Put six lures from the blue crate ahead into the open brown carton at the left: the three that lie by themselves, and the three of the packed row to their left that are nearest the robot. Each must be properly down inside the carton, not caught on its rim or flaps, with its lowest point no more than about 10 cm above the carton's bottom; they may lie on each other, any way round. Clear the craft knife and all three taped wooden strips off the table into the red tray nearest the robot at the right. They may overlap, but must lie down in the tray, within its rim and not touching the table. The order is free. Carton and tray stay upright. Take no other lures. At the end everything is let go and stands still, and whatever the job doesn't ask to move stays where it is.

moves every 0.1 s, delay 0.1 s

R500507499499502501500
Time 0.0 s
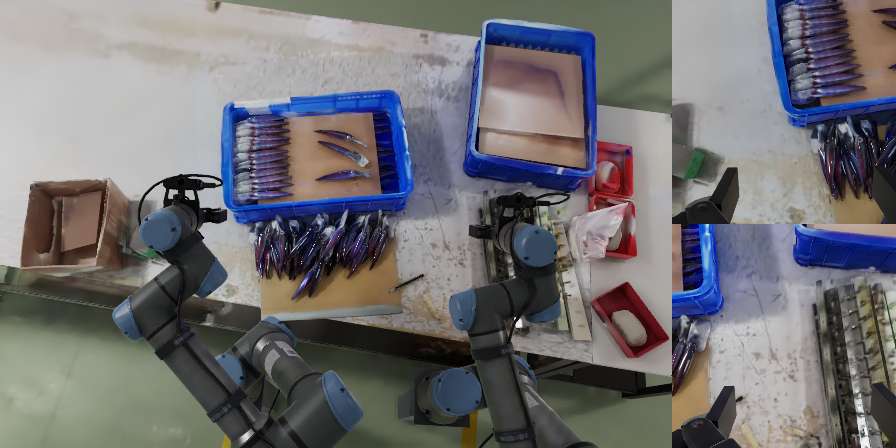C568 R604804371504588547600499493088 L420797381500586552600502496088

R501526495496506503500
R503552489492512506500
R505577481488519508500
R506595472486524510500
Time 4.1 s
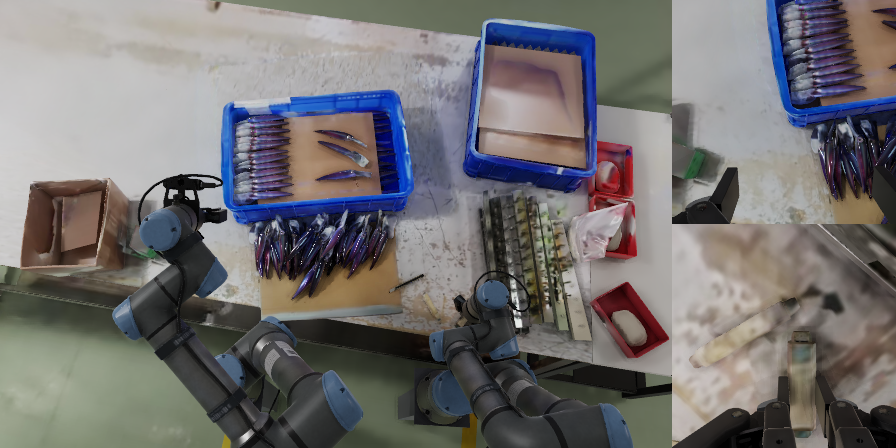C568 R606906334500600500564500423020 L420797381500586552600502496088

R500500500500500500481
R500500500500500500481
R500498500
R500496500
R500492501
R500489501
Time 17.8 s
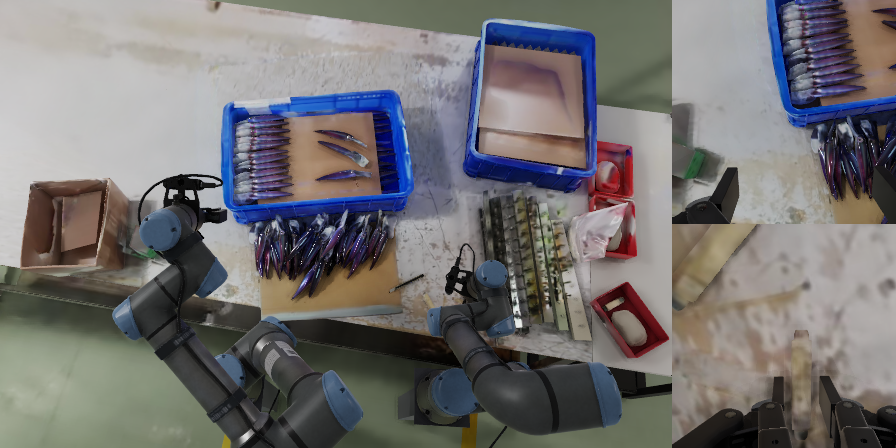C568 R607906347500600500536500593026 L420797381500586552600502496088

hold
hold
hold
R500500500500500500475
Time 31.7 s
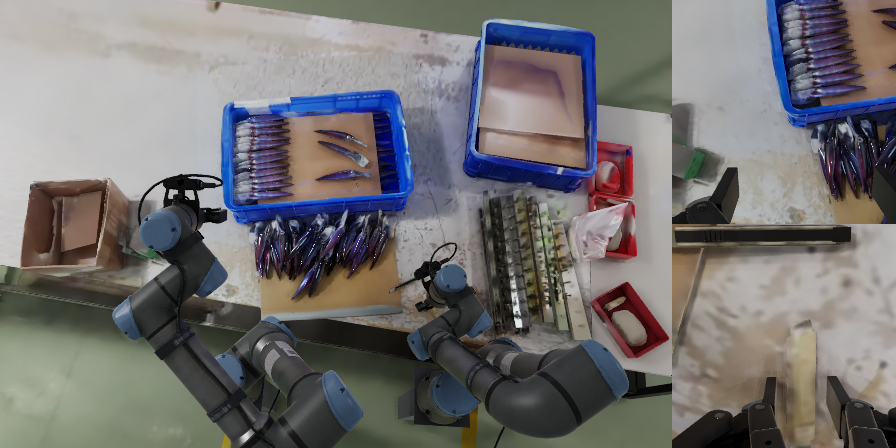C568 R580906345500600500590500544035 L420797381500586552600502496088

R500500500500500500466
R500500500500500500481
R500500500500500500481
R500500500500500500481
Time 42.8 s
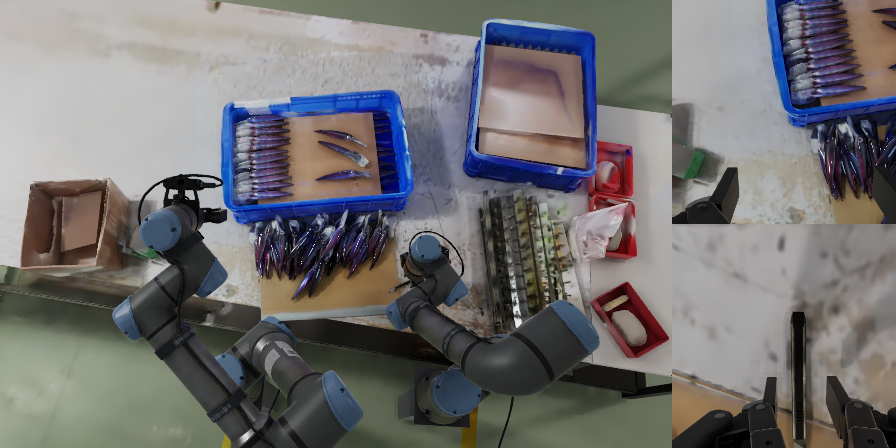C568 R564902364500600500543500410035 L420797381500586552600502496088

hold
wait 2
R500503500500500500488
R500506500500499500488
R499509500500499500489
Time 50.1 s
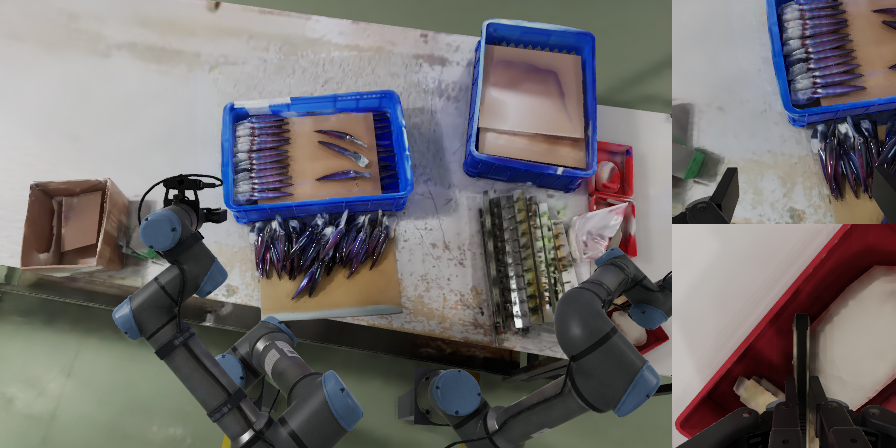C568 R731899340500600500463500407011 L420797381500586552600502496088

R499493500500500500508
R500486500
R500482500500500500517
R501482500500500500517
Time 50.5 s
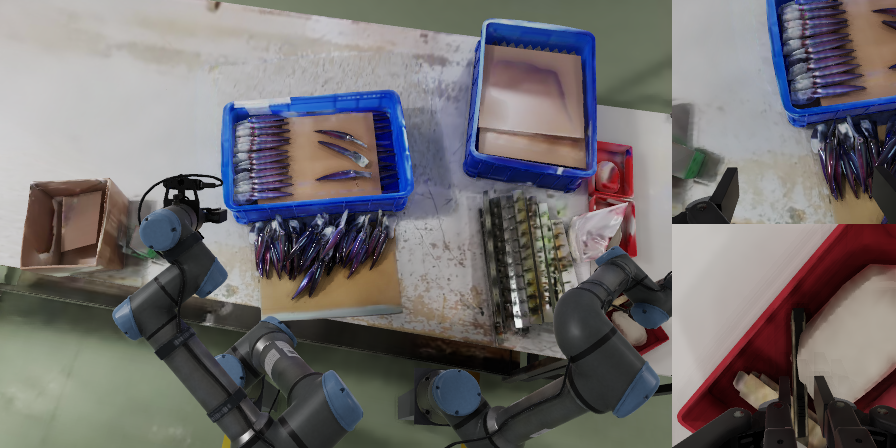C568 R730895340500600500463500407019 L420797381500586552600502496088

R501482500500500500516
R501481501
R501481500
R501482500
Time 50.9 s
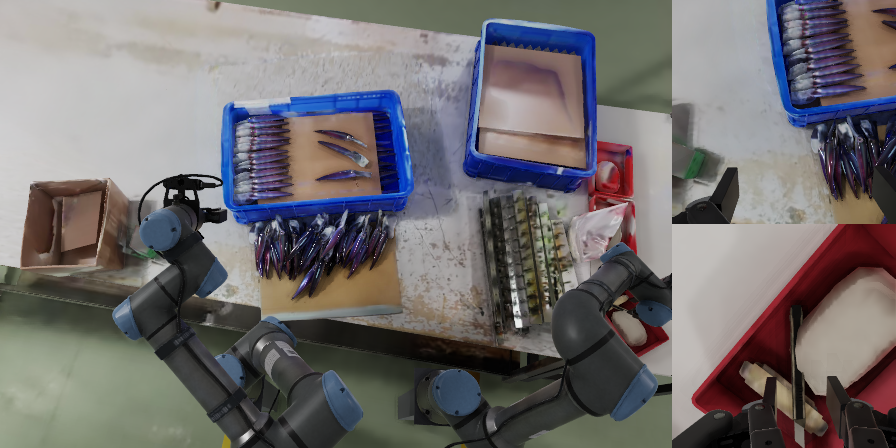C568 R730890340499600500463500407036 L420797381500586552600502496088

R501488500
R501493500
R501497500
R501498500
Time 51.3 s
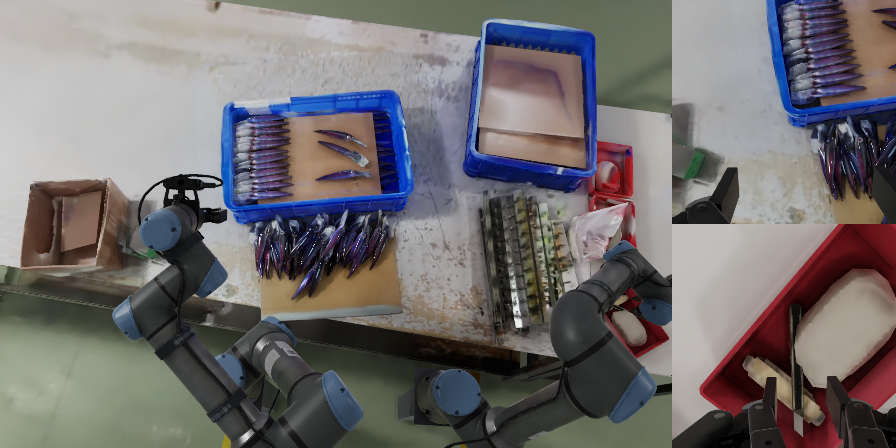C568 R730887340499600500463500407036 L420797381500586552600502496088

R500498500
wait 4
L501500503500501500500
L503501511499505500500
L506502523498511501500
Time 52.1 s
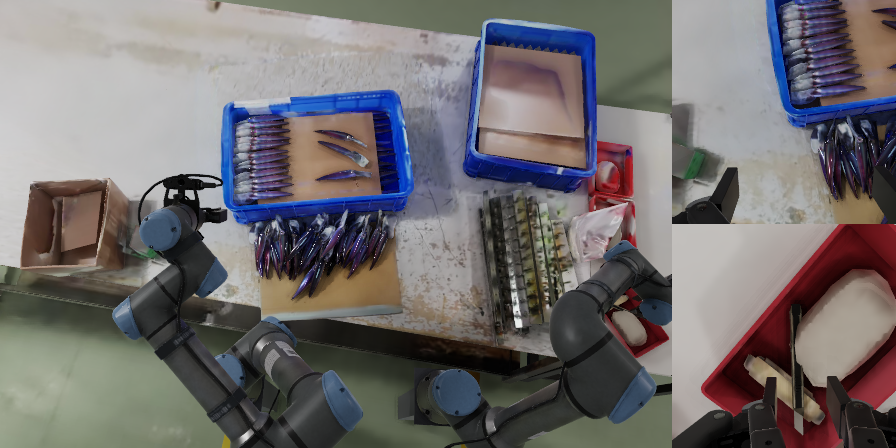C568 R731886340500600500463500407036 L420797381501586551600502495088

L511504536496517502500
L518509548495521503500
L528516559494525503500
L539524568494529503500
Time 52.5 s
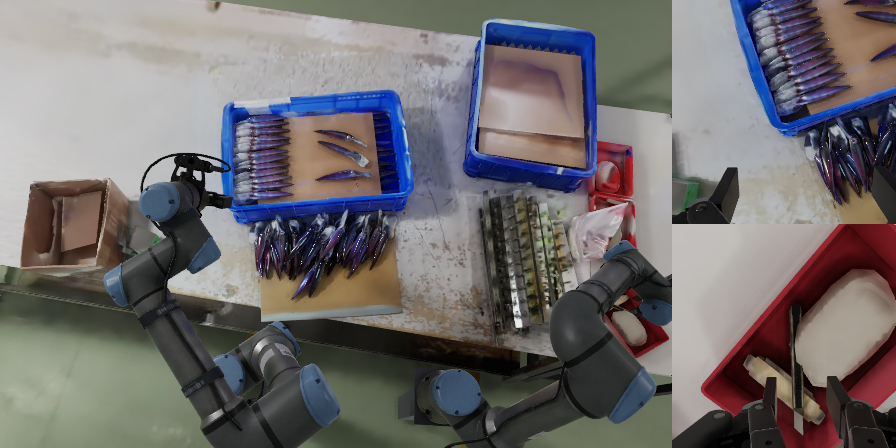C568 R730886340500600500463500407036 L426800398510589545595504470088

L552533573494532503500
L565543575494533504500
L579553572494534505500
L590562566494534505500
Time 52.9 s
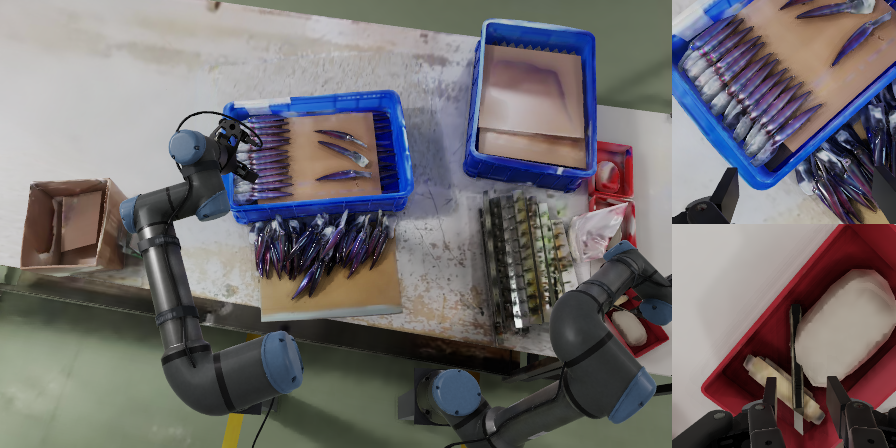C568 R730886340500600500463500407036 L448814425522593531575504434088

L599569556495534505500
L602573544495532504500
L600573531496529504500
L593570520496525503500
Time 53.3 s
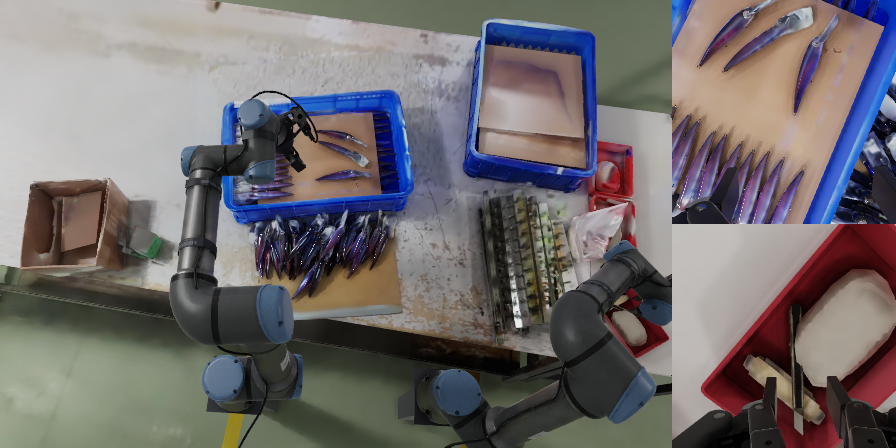C568 R730886340500600500463500407036 L479837442526595516546502411088

L580561510497521503500
L561548504498516502500
L537529501499510502500
L516513500500504501500
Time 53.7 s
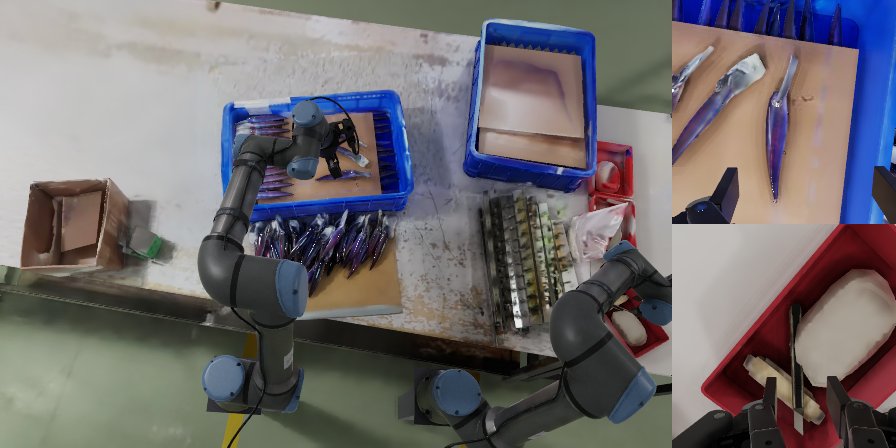C568 R730886340500600500463500407036 L508859446526596505521500402088

L504503501
hold
hold
hold
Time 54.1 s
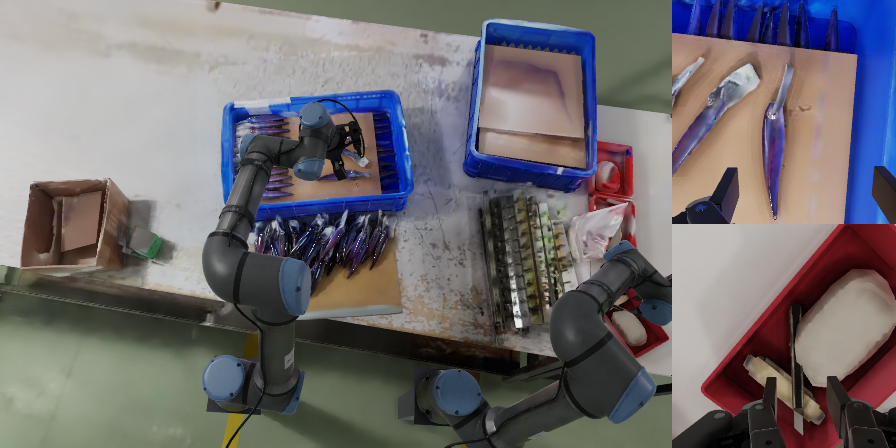C568 R730886340500600500463500407036 L509860446525597505520500402088

L496517508500502500500
L489550521500504500500
L485564526500505500500
L490543516
L496514504
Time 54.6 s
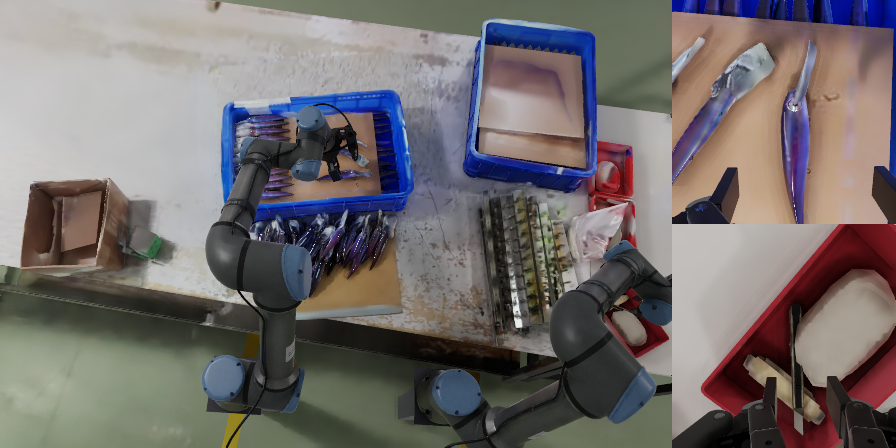C568 R730886340500600500463500407036 L505875452525597505516500401088

hold
hold
hold
hold
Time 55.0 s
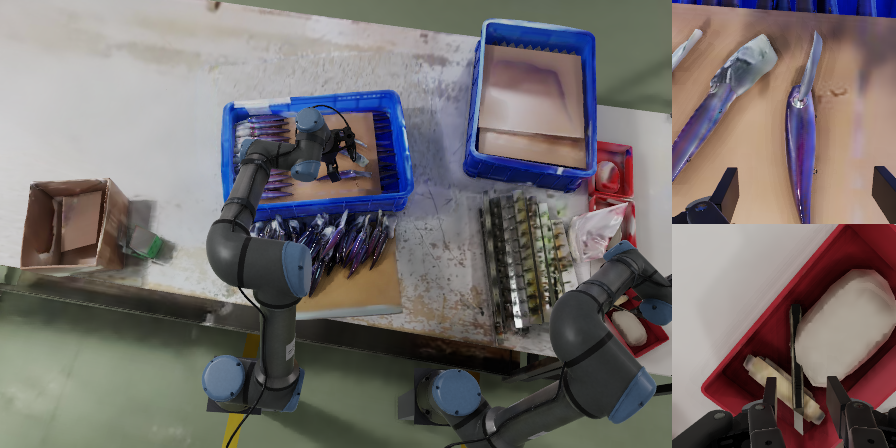C568 R730886340500600500463500407036 L505877453525597504516500401088

L501503500500500500460
L502507500500500500460
L503510500500500500460
L504513500499500500474
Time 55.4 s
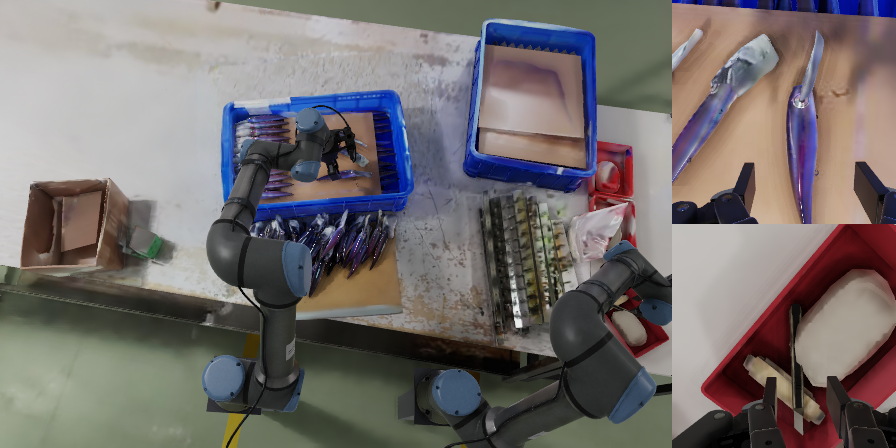C568 R730886340500600500463500407036 L505878453525597505516500401060

L504512500499500500491
L504512500
L504511500
L504513500
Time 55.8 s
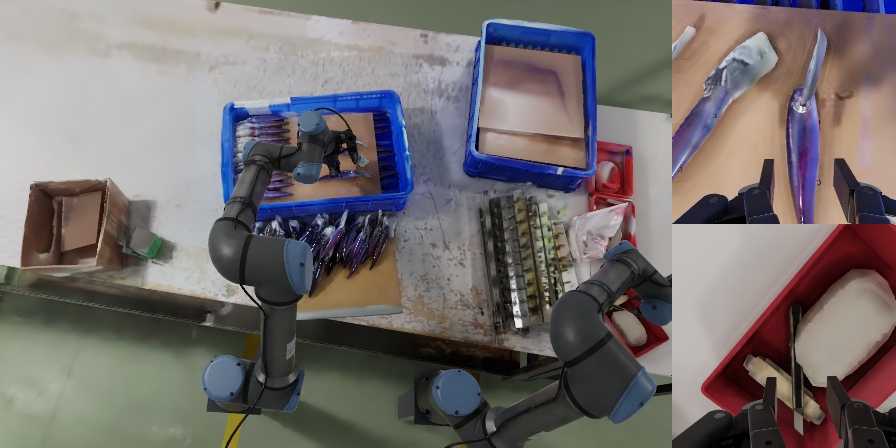C568 R730886340500600500463500407036 L506882453526597504516500401042

L504513500
L503512500
L503512499
L503512499500501500500
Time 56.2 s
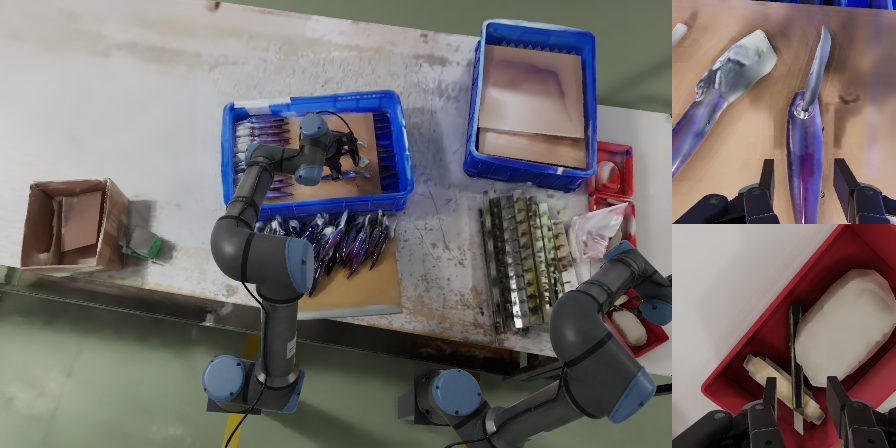C568 R730886340500600500463500407036 L507885453526597504516500401042

L503511499
L503508500
L502504500500500500460
L501501500500500500460
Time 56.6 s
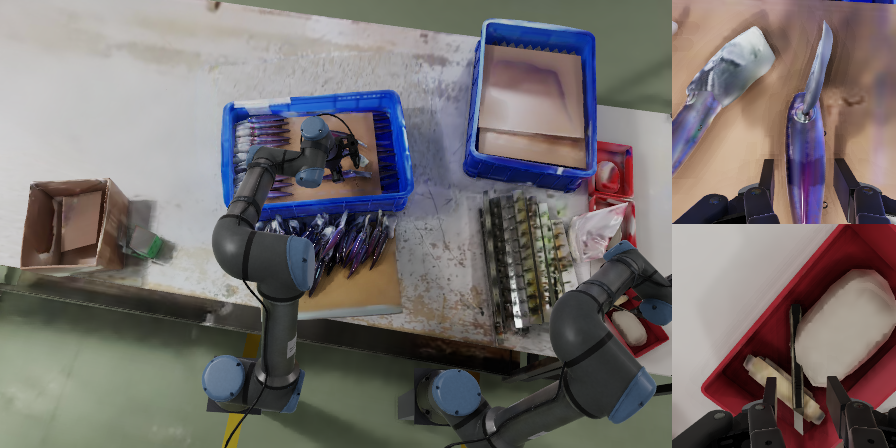C568 R730886340500600500463500407036 L508889453526597504515500401040

L500500500500500500460
L500500499500500500474
L500500499500500500474
L500500499500500500474
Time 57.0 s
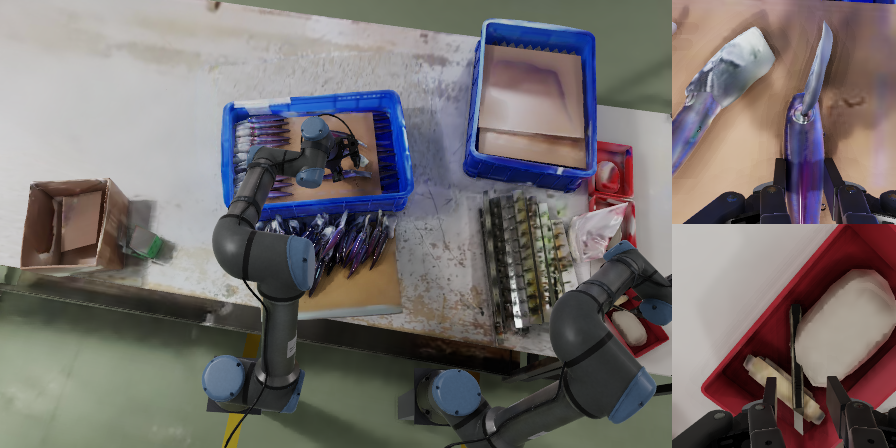C568 R730886340500600500463500407036 L508889453526597504515500401027

L500496500
L500493500
L501488501
L501485501
L500483501
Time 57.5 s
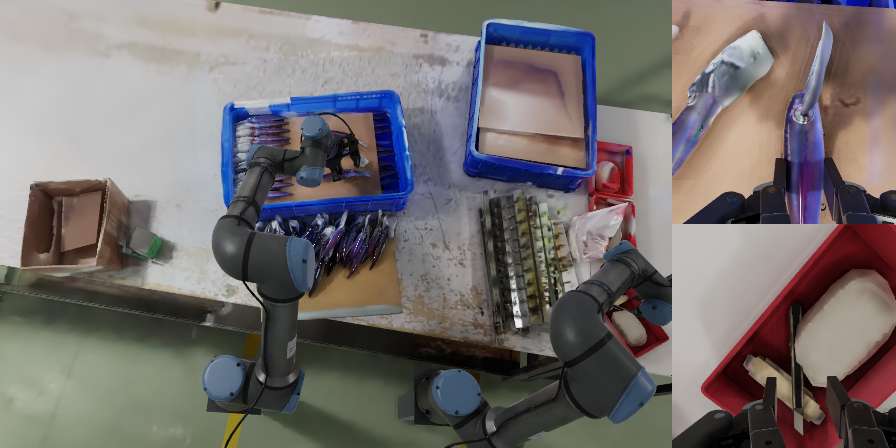C568 R730886340500600500463500407036 L508886453526597504515500401027

L500483500
L500483500
L500483501
L500483501
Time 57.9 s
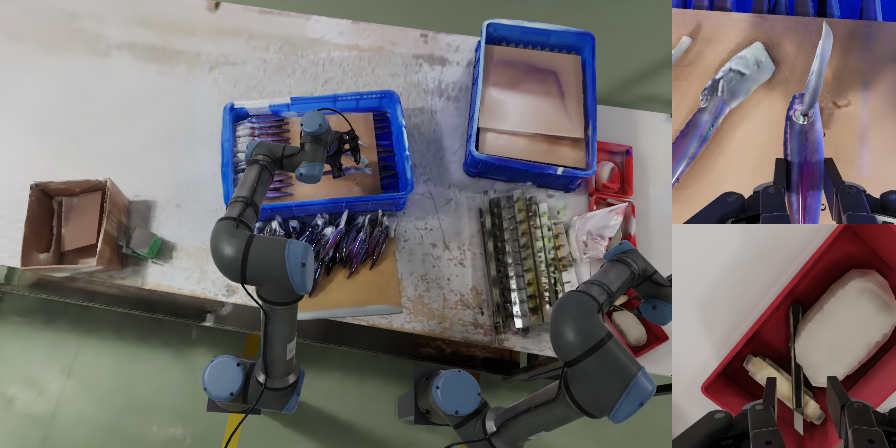C568 R730886340500600500463500407036 L508881453526597504515500401027

L500483501
L500483500
L500483501
L500483501
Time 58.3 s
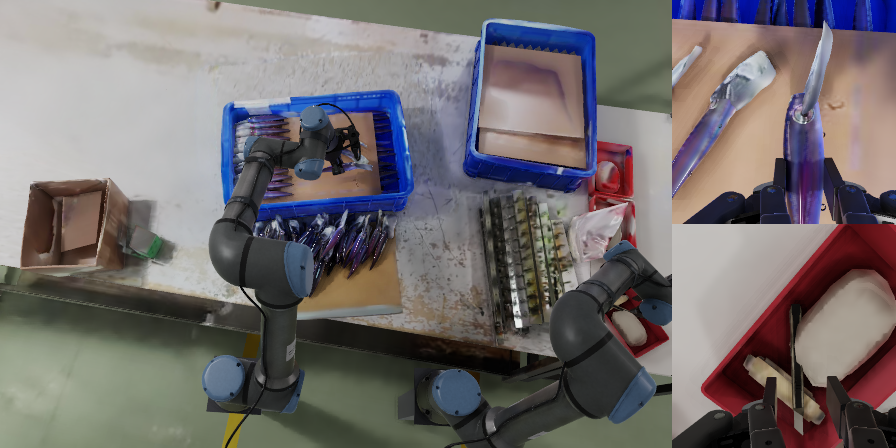C568 R730886340500600500463500407036 L508875453526597504515500401027

L500483501
L500489500
L500495501
hold
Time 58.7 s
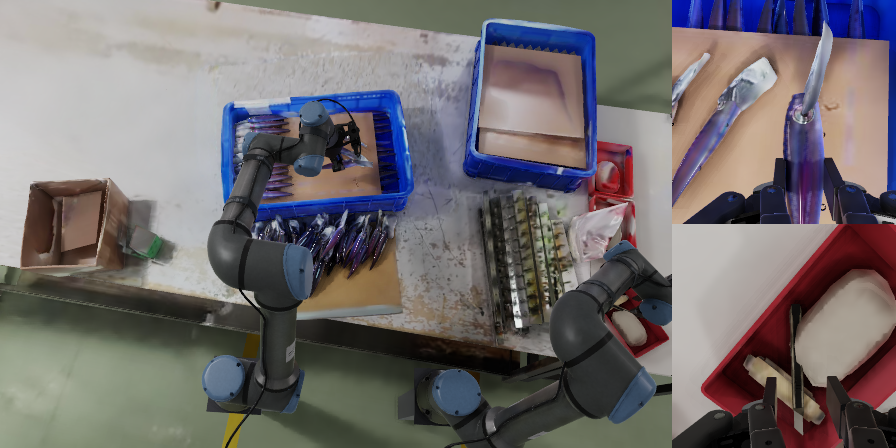C568 R730886340500600500463500407036 L508870453526597504515500401027

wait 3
L493499503
L471499511500500502490
L438497521501499504490
L402496529501498506490
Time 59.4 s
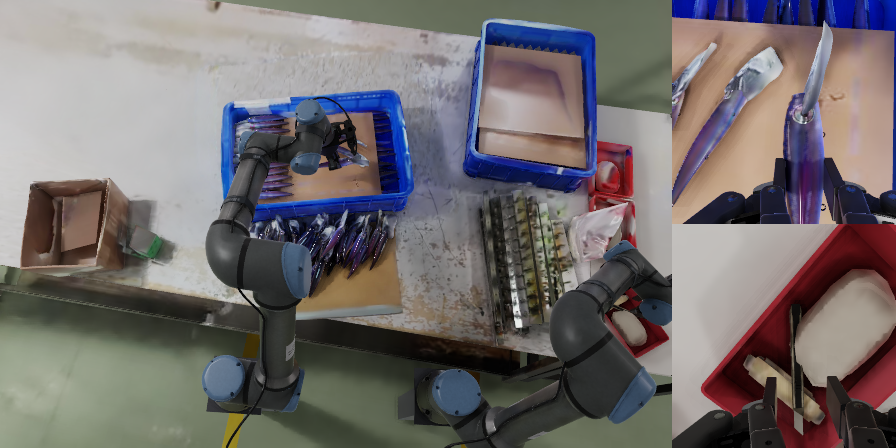C568 R730886340500600500463500407036 L499869457524597504515501401027

L372495529501498507490
L345492524500498508490
L395493513500499505490
L383492504499499506490
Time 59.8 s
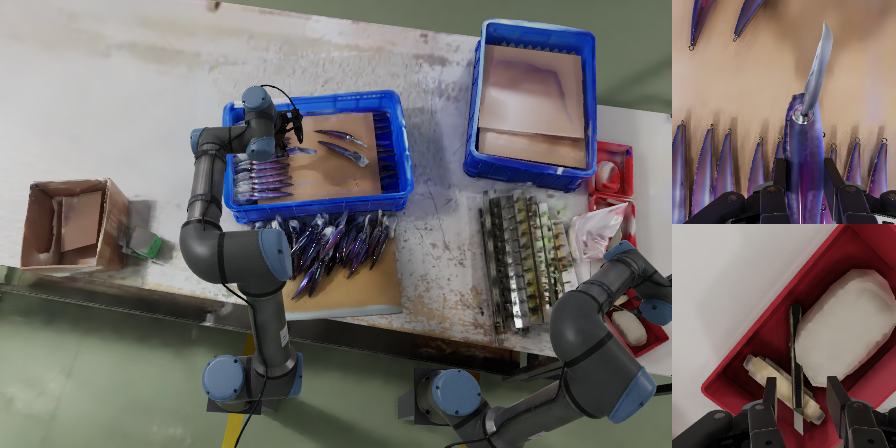C568 R730886340500600500463500407036 L456868464516599505517502402027

L358491492498499507490
L372492491498498506490
L372491477497499505490
L356488460496499506490
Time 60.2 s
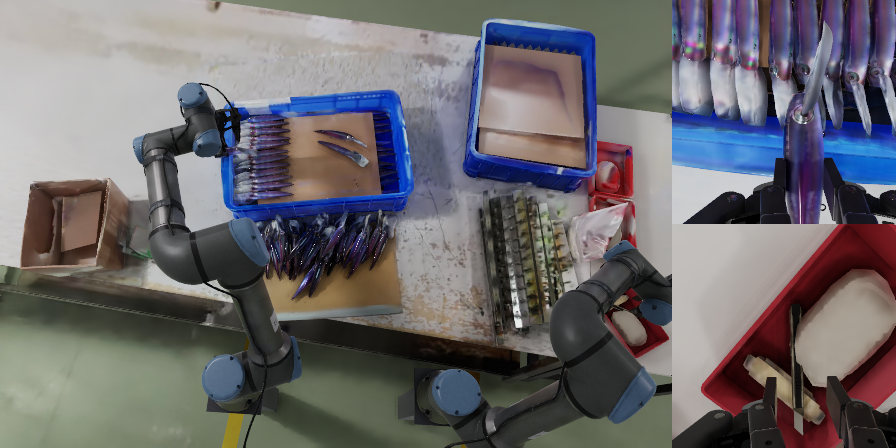C568 R730886340500600500463500407036 L412866462509600503519501402027

L370489464496499505490
L379489451495499504490
L371488433494499503490
L387491439495499503490
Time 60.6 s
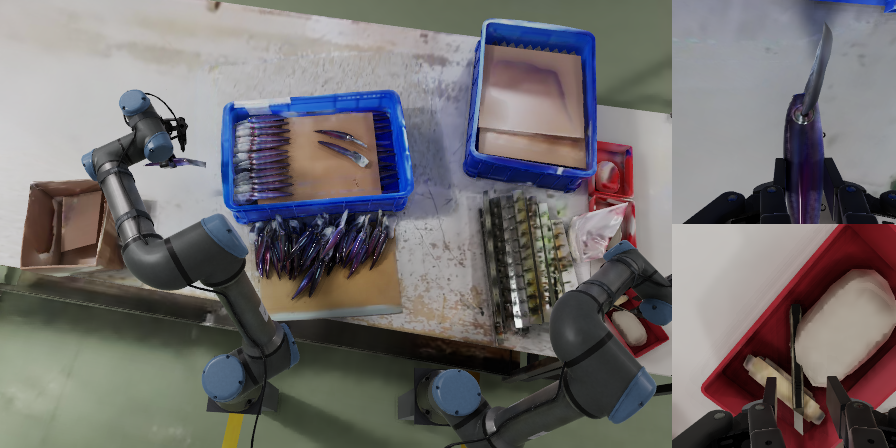C568 R730886340500600500463500407036 L366862446503600497520497402027

L402489433495499502490
L403488421493500501490
L413489428494499501490
L431490432495500500490
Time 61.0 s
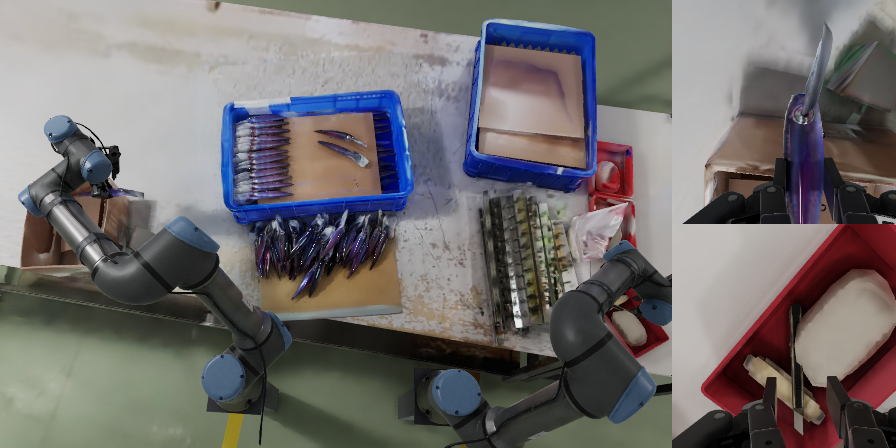C568 R730886340500600500463500407036 L326858418501599489521489403027

L437490428495500499490
L425488409494499498490
L449490431496499499490
L470494457
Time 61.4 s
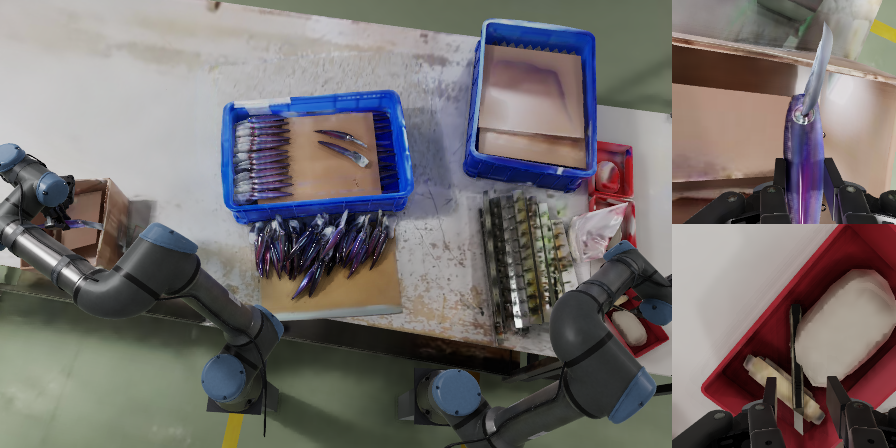C568 R730886340500600500463500407036 L302854391503599483521483404027

L488497481
L497499495
hold
hold
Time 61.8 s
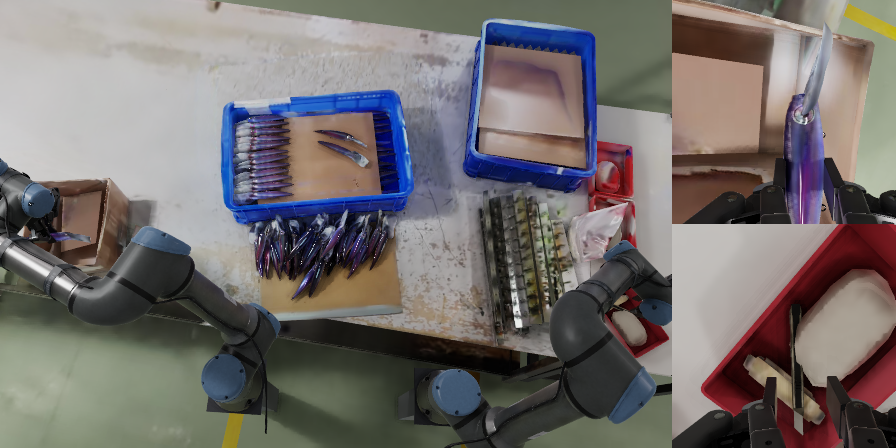C568 R730886340500600500463500407036 L297853383503598482521482404027

hold
L499500500499501500490
L497500500499503500490
L496500501499503500490
L497501501
L499501501
hold
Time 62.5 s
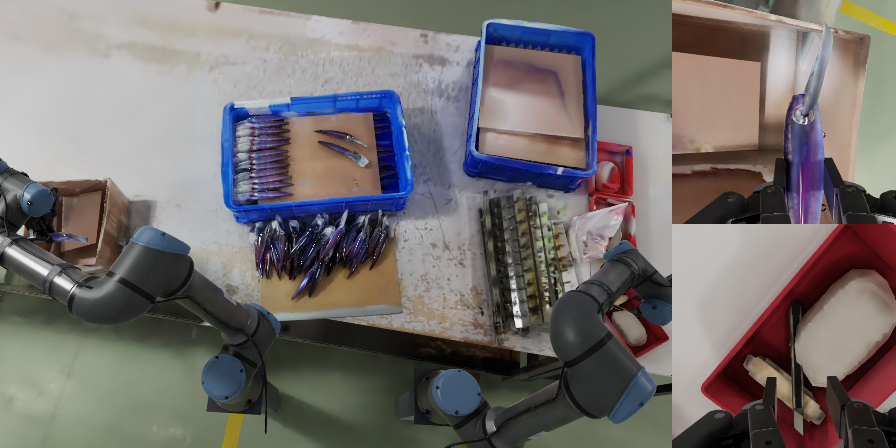C568 R730886340500600500463500407036 L296853383502598481519481404027

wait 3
L499511501
L498536501
L499567501
L503589498
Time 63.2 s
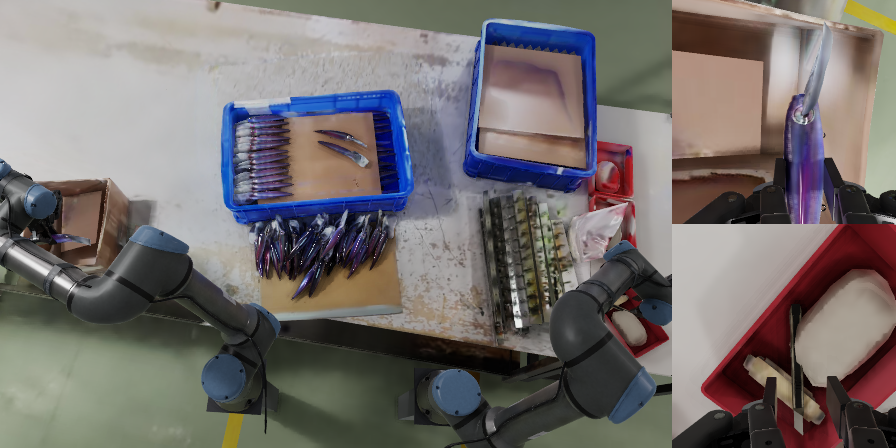C568 R730886340500600500463500407036 L296861383502598481519481404027

L508594496
L512583493
L511556494
L506526497
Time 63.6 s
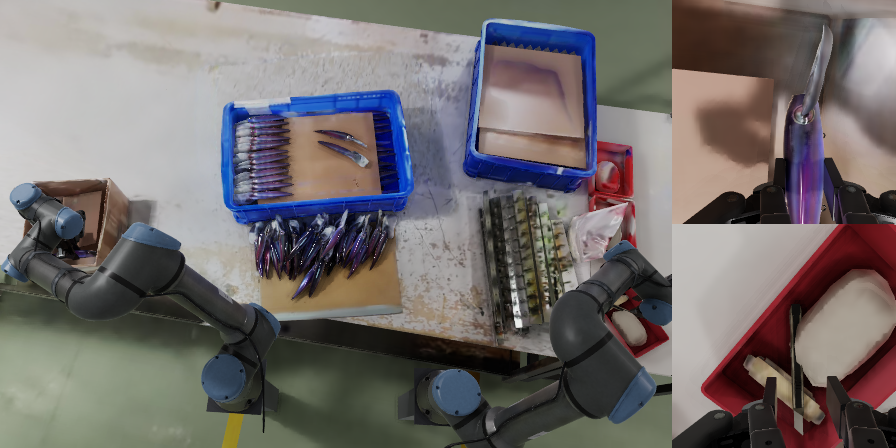C568 R730886340500600500463500407036 L299892382502598481519481404027

L501506500
hold
hold
hold
L500499500500500500514
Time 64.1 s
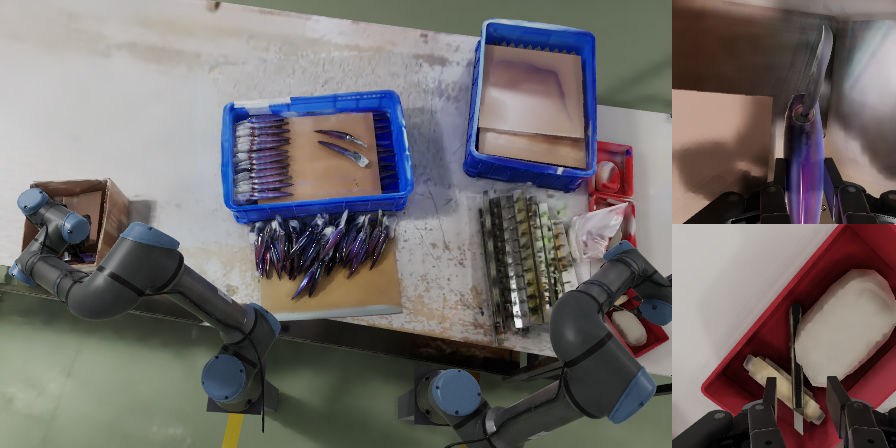C568 R730886340500600500463500407036 L300896381502598481519481404027

L500498500500500500513
L499493500500500500513
L499488501501500500505
L499489501
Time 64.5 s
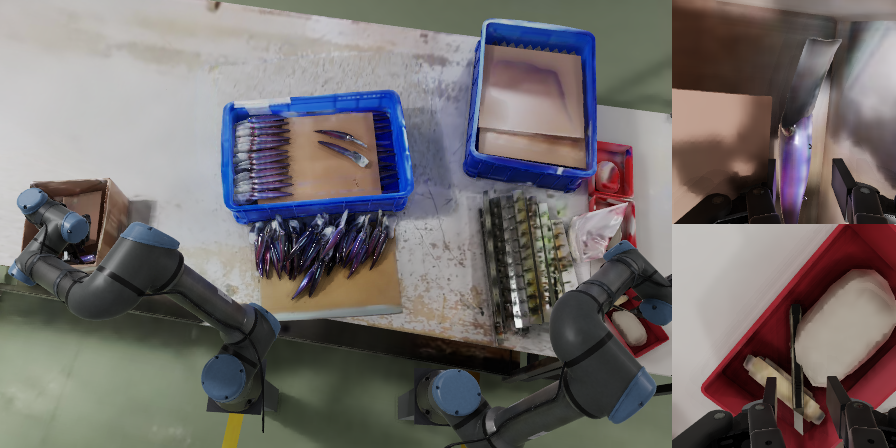C568 R730886340500600500463500407036 L299894381503598481519481404040

L499494500
L499498499
L499498499
hold
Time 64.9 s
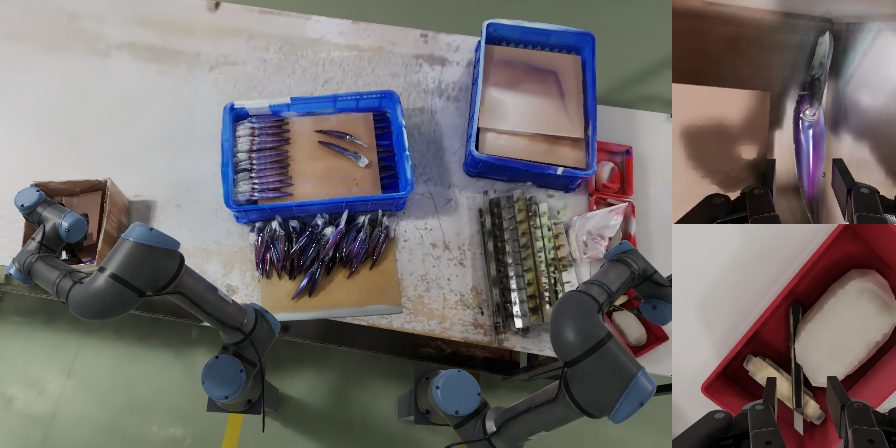C568 R730886340500600500463500407036 L299893381503598482519481404040

hold
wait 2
L498489501
L493461504
L488425507
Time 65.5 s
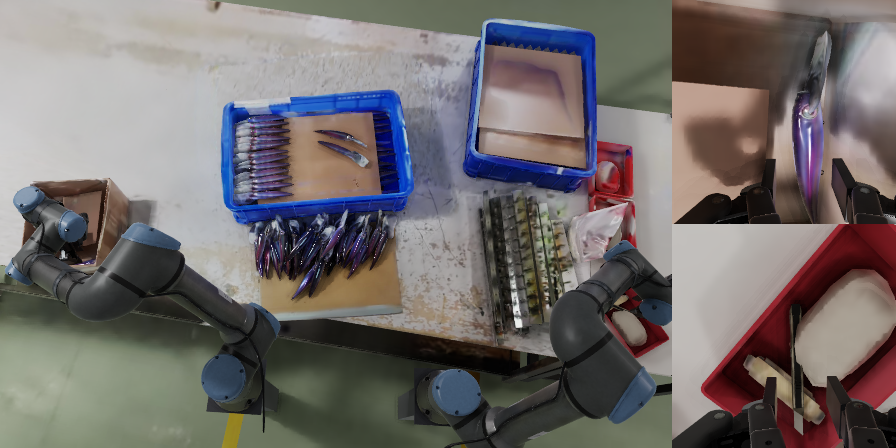C568 R730886340500600500463500407036 L299890382503598482519481404040

L489402506
L495403503
L500430500
L501466499
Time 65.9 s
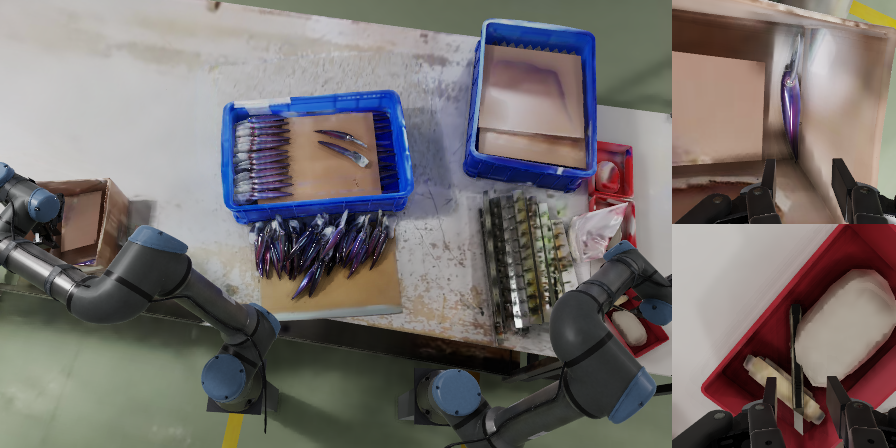C568 R730886340500600500463500407036 L296855383502598482519482404040

L501492499
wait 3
L503501507
L513503525501502499500
L528506553502505499500
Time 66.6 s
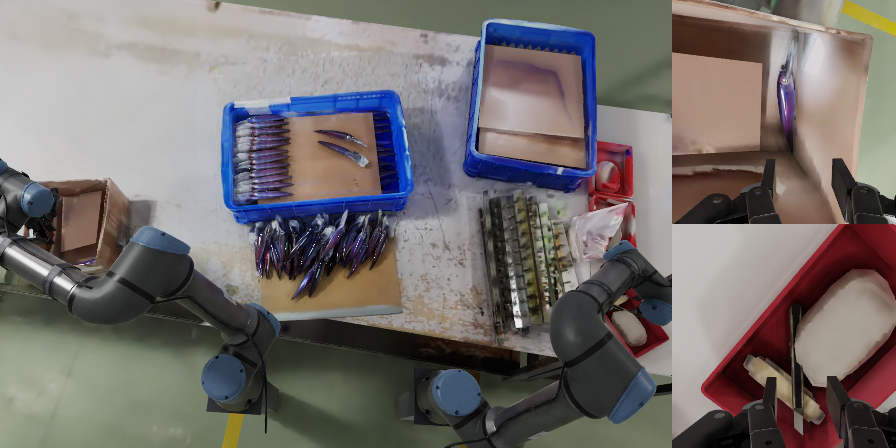C568 R730886340500600500463500407036 L297853384502598482519482403040

L547510580504508498500
L568513602505510498500
L591515617505512497500
L565511578503508498500
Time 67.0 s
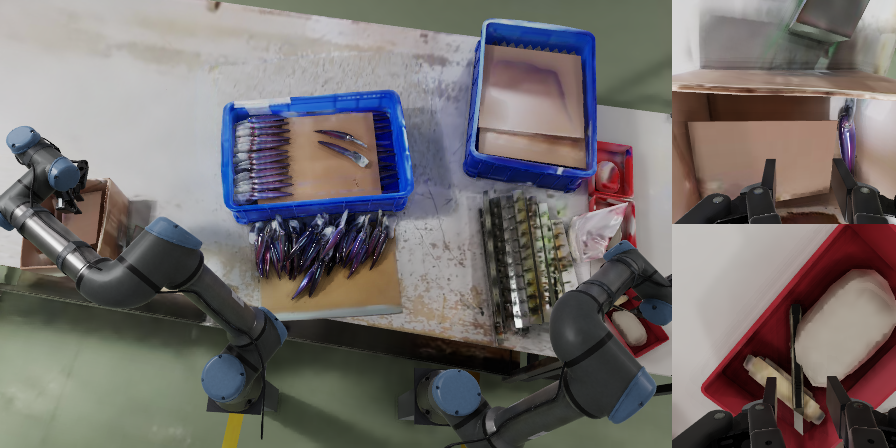C568 R730886340500600500463500407036 L315856414503599487508486401040

L581512580503509497500
L609515590504511496500
L598513580504510496500
L610515572503510495500
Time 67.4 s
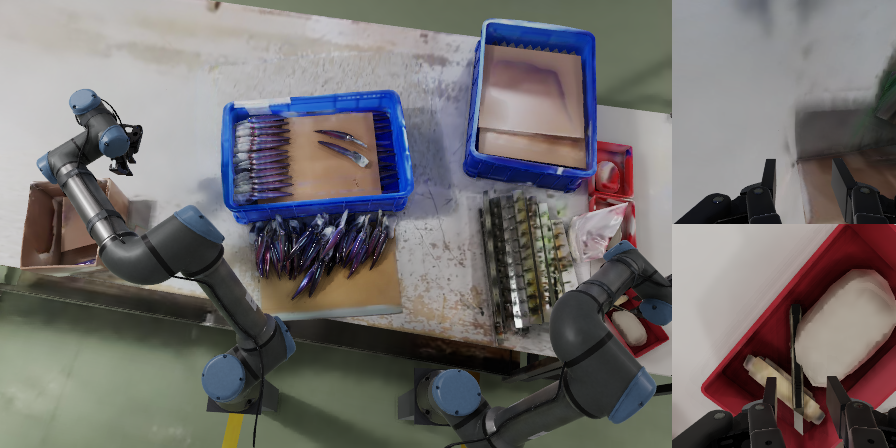C568 R730886340500600500463500407036 L354862451506599492493492401040

L637517572503511494500
L624515563502510495500
L629515548502510495500
L650517541501511494500
